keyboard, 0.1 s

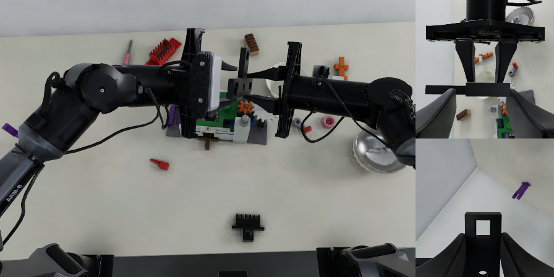R 70 506 323, -86 34 38, -10 61 -78, 32. L 22 453 292, 77 53 34, -8 62 -78, 47. Camera 830, -2 92 40, 100 2 0

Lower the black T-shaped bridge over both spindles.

R> x32 L> x1
